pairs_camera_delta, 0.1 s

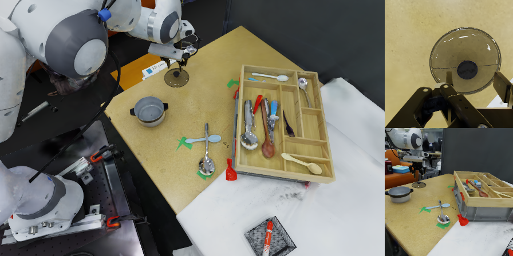R -80 -280 964, 0 48 88, -95 -29 16, 56. Camera 791, 0 -47 -88

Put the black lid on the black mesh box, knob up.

position x=+4 y=+12 z=+34 rotation rx=+0.4 ry=+0.1 rz=+0.0 grip=-1
